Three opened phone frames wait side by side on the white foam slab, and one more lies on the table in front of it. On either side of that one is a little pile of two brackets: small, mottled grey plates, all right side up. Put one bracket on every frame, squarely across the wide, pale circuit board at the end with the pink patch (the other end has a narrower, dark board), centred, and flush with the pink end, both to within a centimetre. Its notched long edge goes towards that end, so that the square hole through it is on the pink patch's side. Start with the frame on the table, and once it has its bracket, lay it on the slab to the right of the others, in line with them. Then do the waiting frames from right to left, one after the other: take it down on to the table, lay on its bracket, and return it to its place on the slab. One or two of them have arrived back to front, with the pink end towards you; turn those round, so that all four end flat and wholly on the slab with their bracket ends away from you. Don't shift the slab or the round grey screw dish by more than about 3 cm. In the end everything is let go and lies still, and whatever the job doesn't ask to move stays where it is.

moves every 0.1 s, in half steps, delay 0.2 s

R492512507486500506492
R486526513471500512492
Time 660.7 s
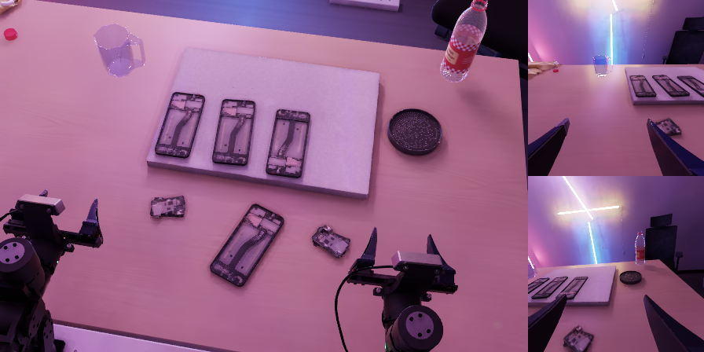C558 R559725366509492599599513492088 L415735392517511598599500483088

R485526515463502514495
R487524516462504516500
R487526516462506516500
R485526515464508517500
R485526515464508517500
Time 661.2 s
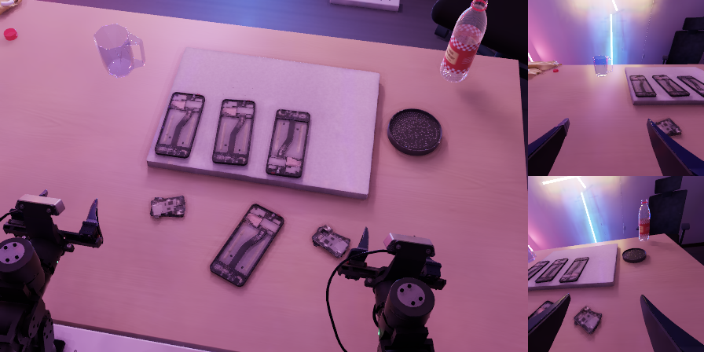C558 R554732368508520598598519489080 L415735392517511598599500483088

R487524516462508516500
R485526515462508516500
R485526515463510514500
R484526514463510514500
R484526514463512514500
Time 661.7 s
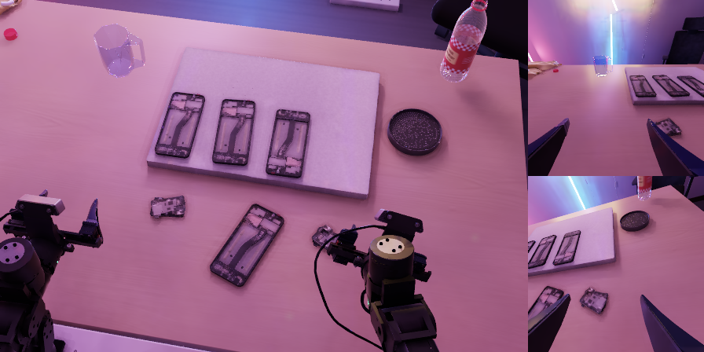C558 R550740371507551585594525477080 L415735392517511598599500483088

R484526514463512514500
R484526514461512513500
R482526513461510513500
R480528512461510513500
R479528509459512513500
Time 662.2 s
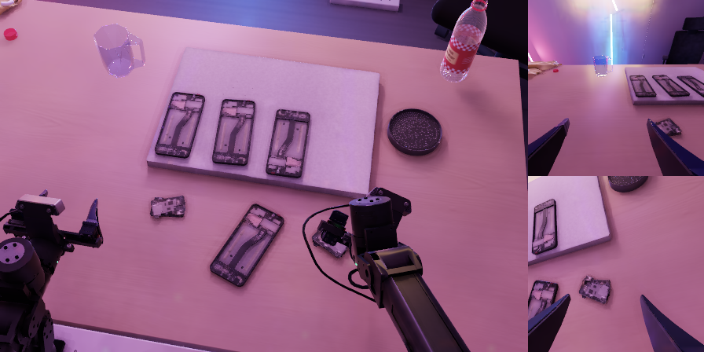C558 R545747375507577564589524461080 L415735392517511598599500483088

R479528509460512511500
R479528509459514510500
R480528508459514510500
R483524507462512507500
R486520501468510506500
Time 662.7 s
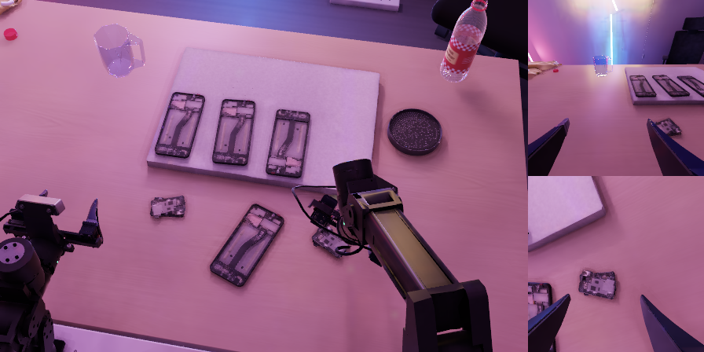C558 R540754378504594535583516447080 L415735392517511598599500483088

R488514501473510504500
R495506497483506502500
R496504498486506501500
R496506500485506503500
R493508501483506502500
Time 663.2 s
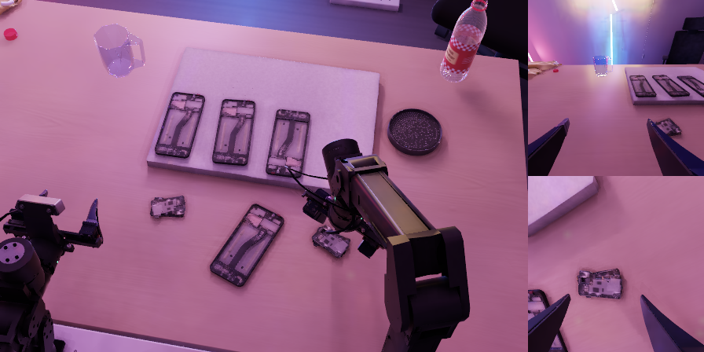C558 R537759379503599514579506439080 L415735392517511598599500483088

R491508500483504502500
R493506501483506502500
R496502498487504502500
R501498494493502501500
R501494494
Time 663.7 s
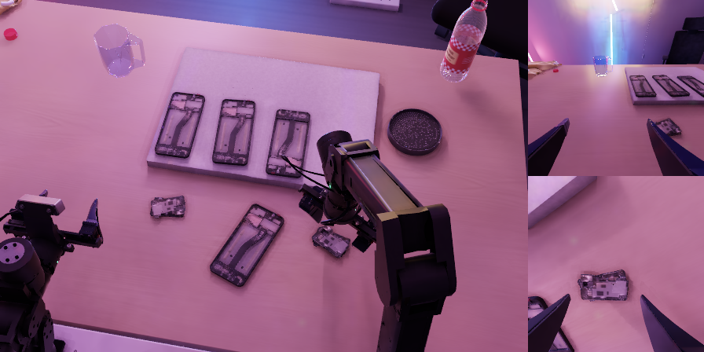C558 R535761381502600502577500436080 L415735392517511598599500483088

R500494496
R502496496
R502496496
R499496497
hold
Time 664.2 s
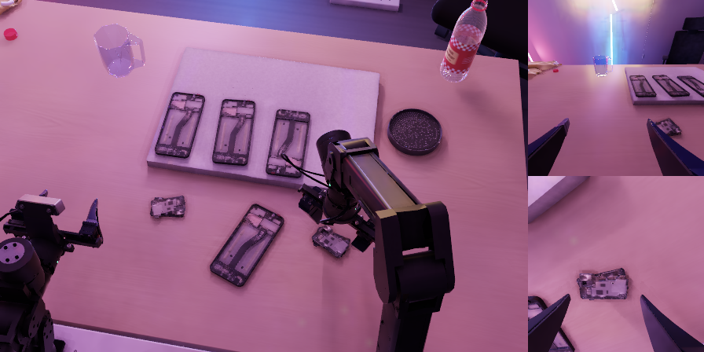C558 R535761380502600501577499436080 L415735392517511598599500483088

hold
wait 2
R500508500
R497516501
R496522500500502500500
R497516501
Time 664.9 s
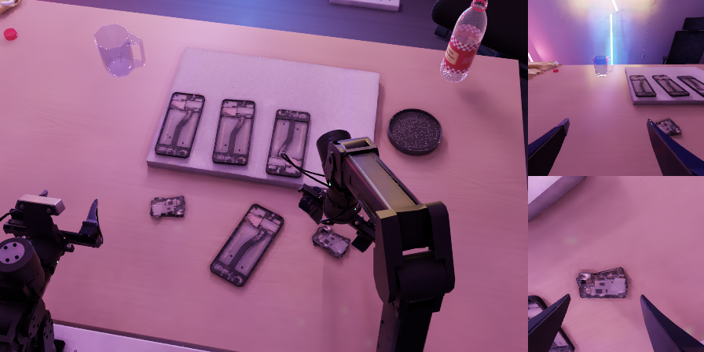C558 R535762380501600500576499435080 L415735392517511598599500483088

R498514499
R498516499
R498518499
R497516501
R497514501
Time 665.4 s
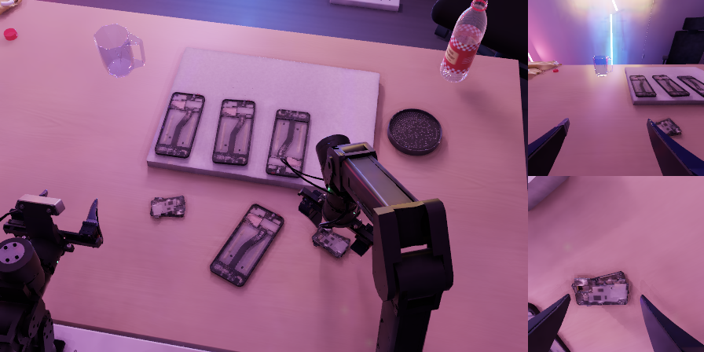C558 R535765380502600500575499434080 L415735392517511598599500483088

R497510501
R498508499
R498506499
R496504498
R498504499
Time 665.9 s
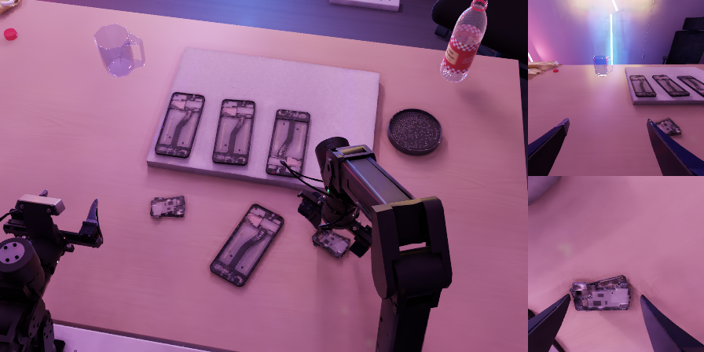C558 R535766380502600500575499434080 L415735392517511598599500483088

R498504499
hold
hold
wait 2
R500500500500502500475
R500500500500502500475
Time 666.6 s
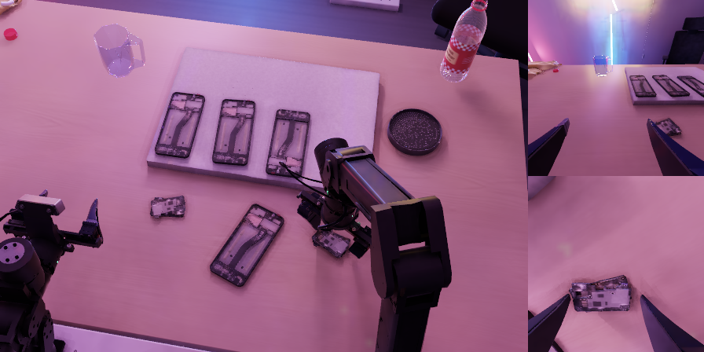C558 R534767380502600500575499434080 L415735392517511598599500483088

R500500500500502500486
R500500500500500500490
R500500500500500500490
R500500500500500500490
R500478500
R500454500
R500460500
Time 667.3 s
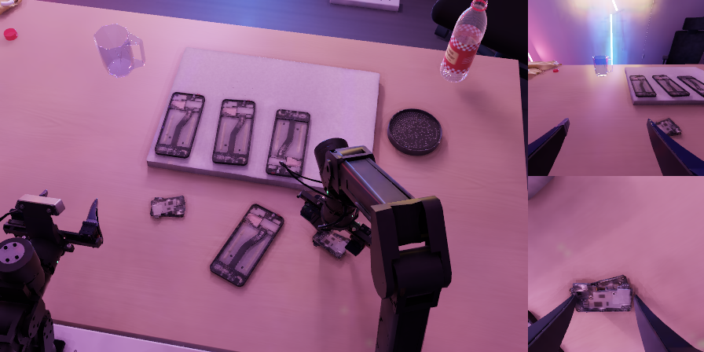C558 R534766380502600500575499434066 L415735392517511598599500483088

R501480498
R500496496
R501496498
hold
hold
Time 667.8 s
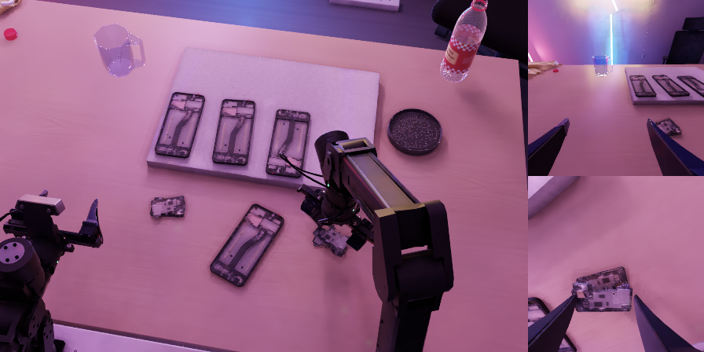C558 R534762380502600500575499434065 L415735392517511598599500483088

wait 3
R480500508500498500490
R463500514500494500490
R441502521500492500490
R433504524498490499490
R441504521498492499490
R442504519498492499490
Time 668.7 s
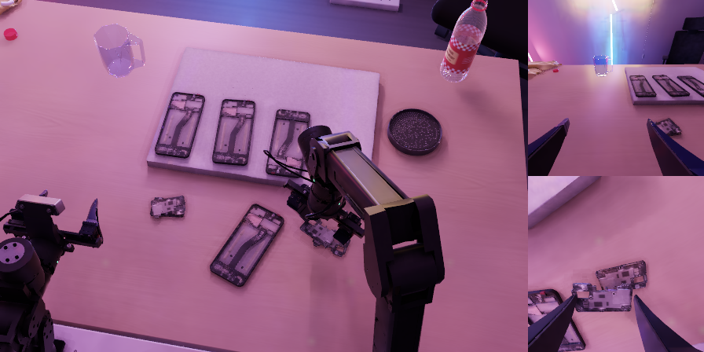C558 R526761383501600501578500437065 L415735392517511598599500483088

R441502521498492499490
R441502521498492499490
R465504511
R473504508499496497490
R472504510
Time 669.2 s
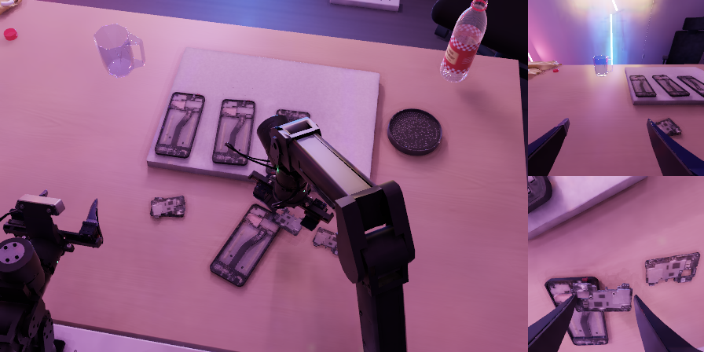C558 R511761389501600500582500443065 L415735392517511598599500483088

R471504512501496498490
R477504508
R485504508499498497490
R486504506
R488504505499496497490
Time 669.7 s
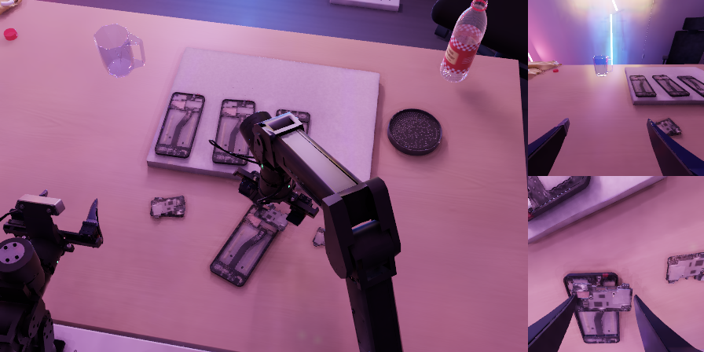C558 R506761391500600501584500445065 L415735392517511598599500483088

R488504505
R488504505
R489504503
R495506502
R499506502
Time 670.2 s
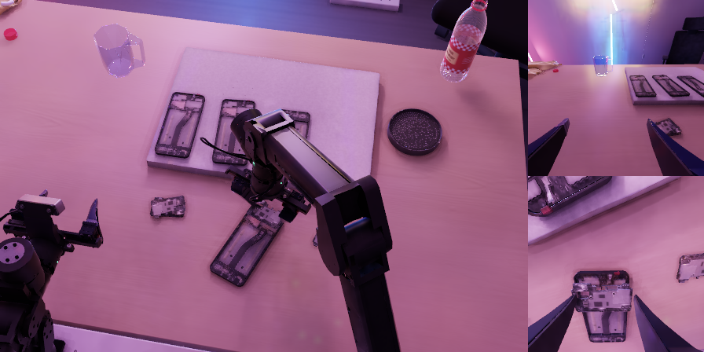C558 R502761392501600500585500447065 L415735392517511598599500483088

R501504503
R501504503
R502504501
R502504501
hold
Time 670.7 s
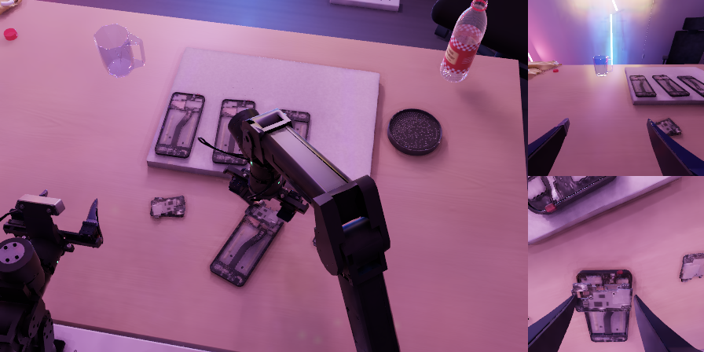C558 R502761392501600500585499447065 L415735392517511598599500483088

hold
hold
hold
R500510500500498500490
R500522500
R499526502500496500490
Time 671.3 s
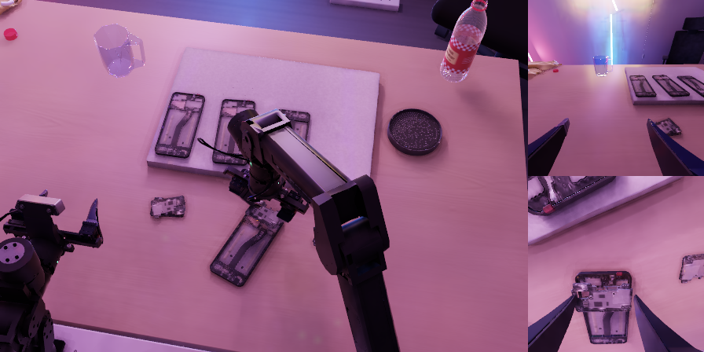C558 R502761392502600500585499447065 L415735392517511598599500483088

R500522504
R500516504
R501514503
R502508501
R502504501
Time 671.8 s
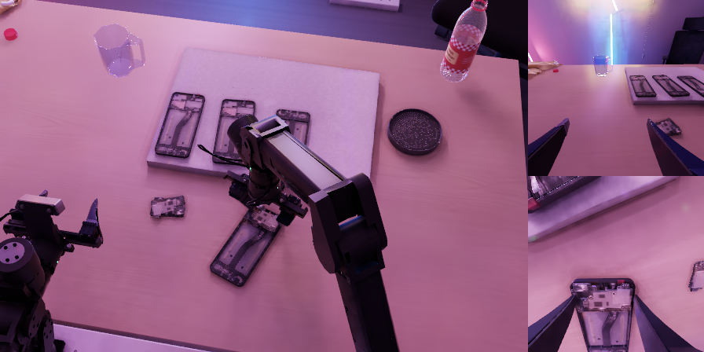C558 R502766393502600500585498447065 L415735392517511598599500483088

R502502501500498500523
R502502501502498501523
R502500501502498501515
hold
R497478496505498498500
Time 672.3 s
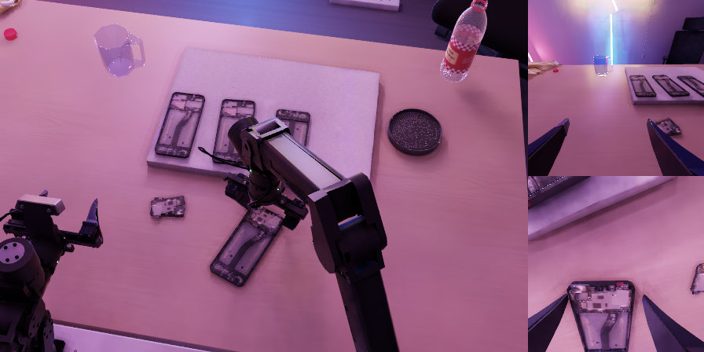C558 R502767392502600500585498448086 L415735392517511598599500483088

R494462490508498497500
R481464467516500491500
R475480453518500487500
R472490454520502488500
R486494479514504494500
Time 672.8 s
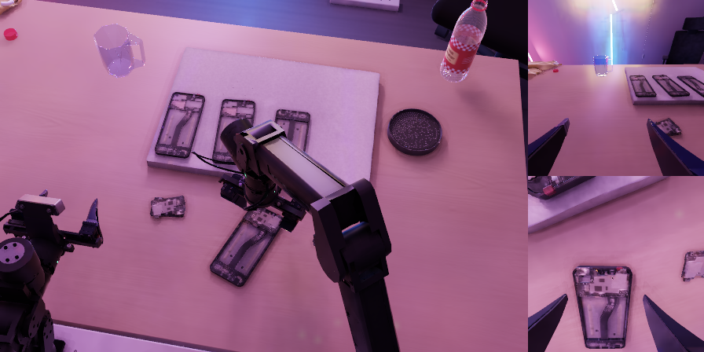C558 R500762389506600507587499450087 L415735392517511598599500483088

R491494486512504495500
R489494483512502495500
R488494480512502495500
R487494482511502497500
R493496487509504496500
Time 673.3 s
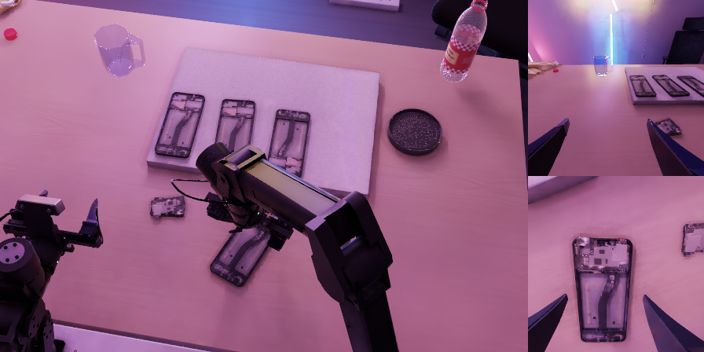C558 R495761381511598517587498451087 L415735392517511598599500483088

R494496490509502496500
R494496490506502497500
R494496490506502497500
R495496488506502497500
R499496493505502498500
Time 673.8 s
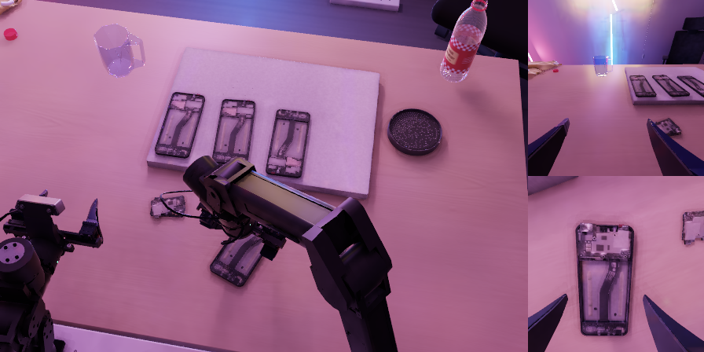C558 R493760378514597522587498450087 L415735392517511598599500483088

hold
hold
hold
hold
hold
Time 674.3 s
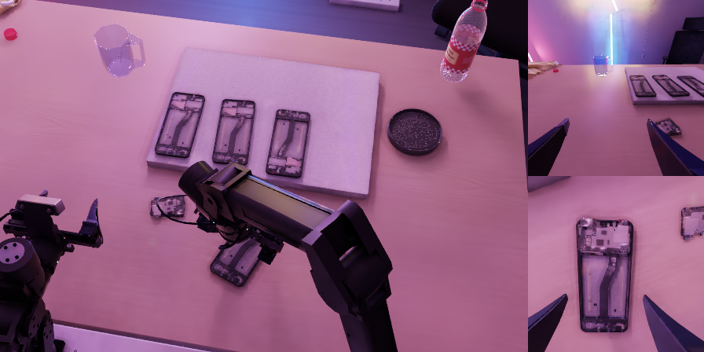C558 R493760377515596523587499450087 L415735392517511598599500483088

hold
hold
R502520505
R503540511
R503546511
R502542510
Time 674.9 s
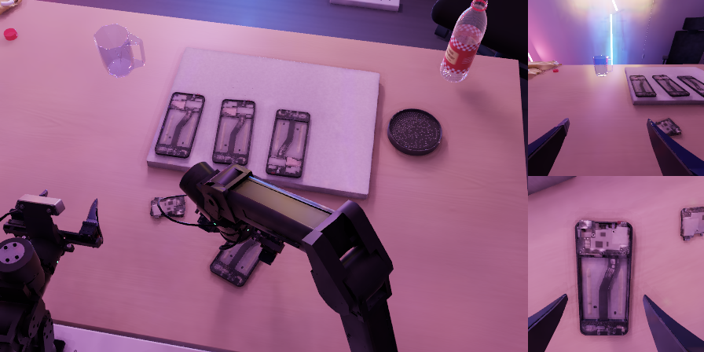C558 R494763378515596524586500449087 L415735392517511598599500483088

R501530507
R502524505
R499516502498498499475
R500512500498498499475
R498512499498498499486
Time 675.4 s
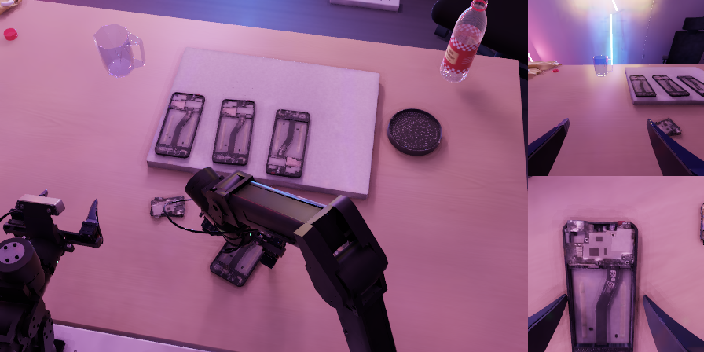C558 R494768379515596525586500448082 L415735392517511598599500483088

R498512499498498499489
R498510499498498499489
R498510499498498499489
R498494499
R498476499
R499456497
R499438497
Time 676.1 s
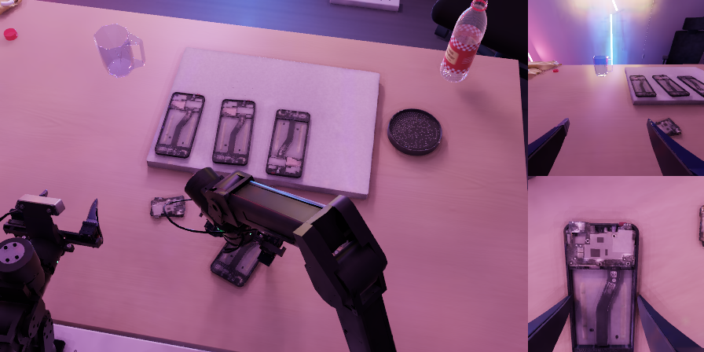C558 R494768380516596525586499449074 L415735392517511598599500483088

R499450497
R500474496
R501490494
R499490497
R499490497
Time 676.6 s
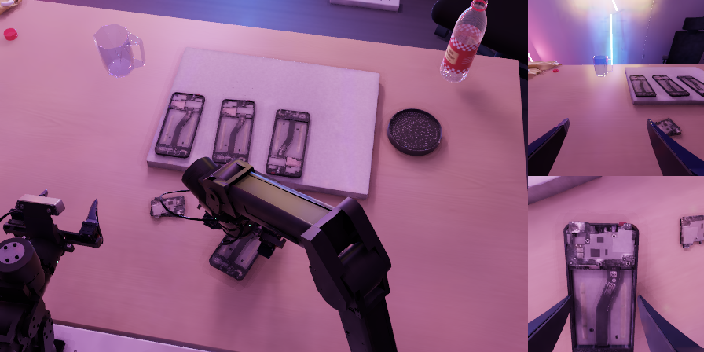C558 R494761380516596524586499449074 L415735392517511598599500483088

R499490497
R498492499
R498494499
R498496499
hold
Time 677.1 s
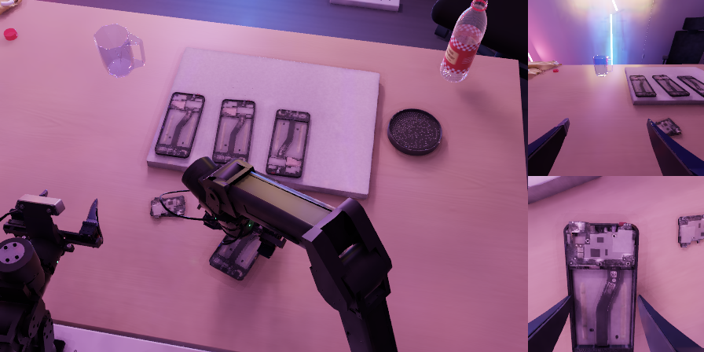C558 R494760379516596524586498449074 L415735392517511598599500483088

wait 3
R513492514
R524484526500496500490
R539480541500492500490
R552484552500488500490
R541490542500490500490
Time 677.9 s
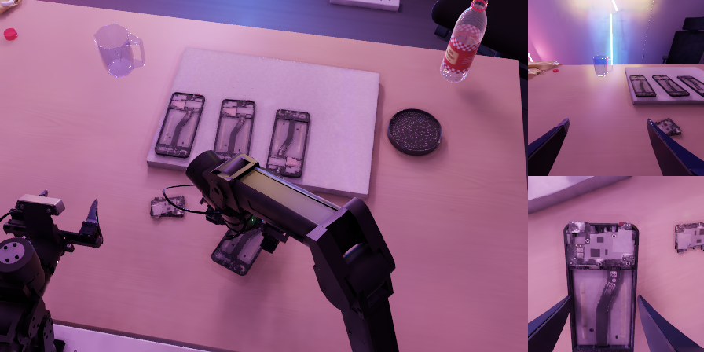C558 R496758382515596524587499450074 L415735392517511598599500483088

R540496544501488498490
R540498548500486500490
R547500557500488500490
R552506559501488498490
R552508557501488498490
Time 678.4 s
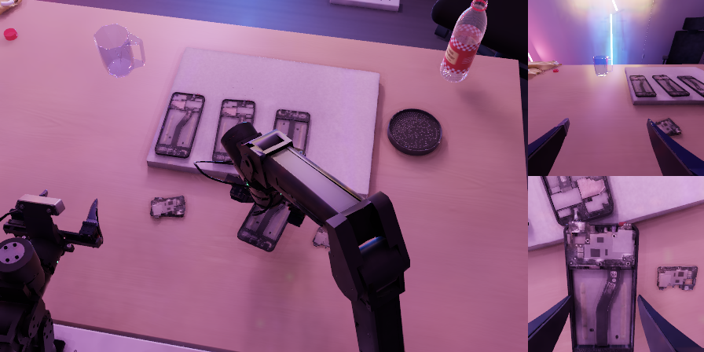C558 R508755393513596525590499456074 L415735392517511598599500483088

R545506556500486500490
R547504557500486500490
R549506557500486500490
R550506556500486500490
R550506556500486500490
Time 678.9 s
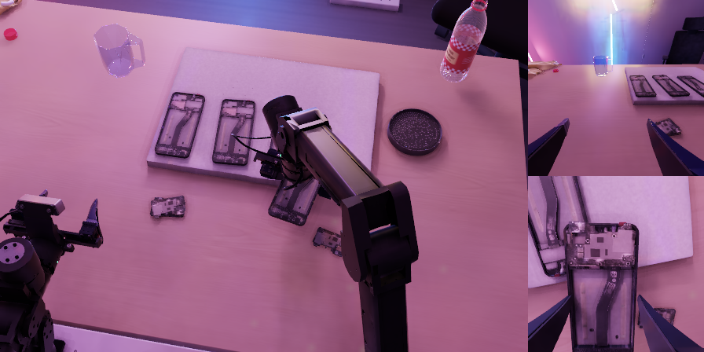C558 R521755407511596526593499463074 L415735392517511598599500483088

R550504556500486500490
R549506553498488499490
R549506553498488499490
R549508553497486501490
R548508550497486501490
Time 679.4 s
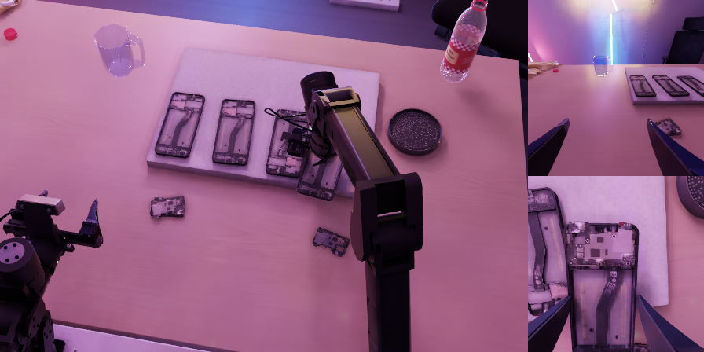C558 R534755421509596528595499470074 L415735392517511598599500483088

R543520543497488501490
R539532537498488499490
R521540525497492501490
R508538515
R499528511
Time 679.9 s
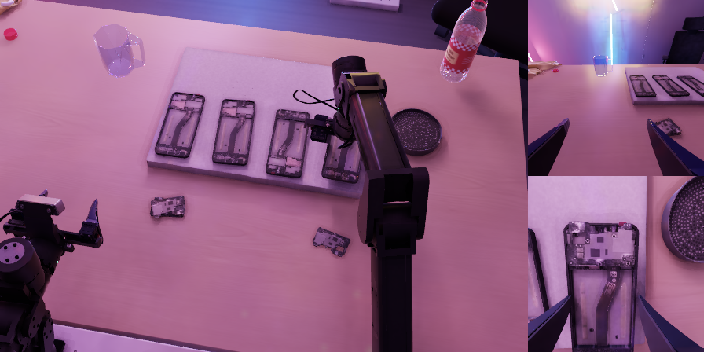C558 R545758431508596527597499477074 L415735392517511598599500483088

R500522509
R501516507
R502512505
R502508505502498501514
R500508504502498501514
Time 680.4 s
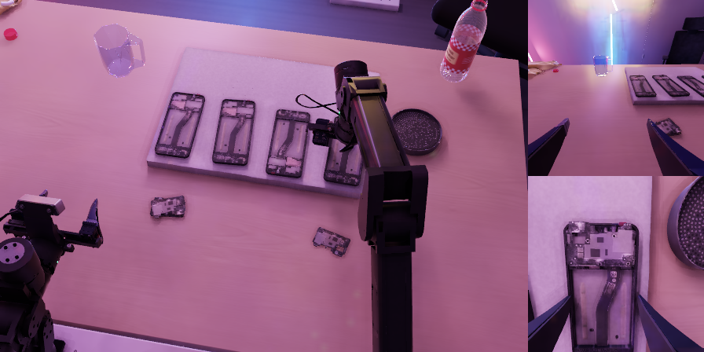C558 R546762432507596527598499479074 L415735392517511598599500483088

R500508504502498501510
R499506502
R498492499
R498480495
R496458486
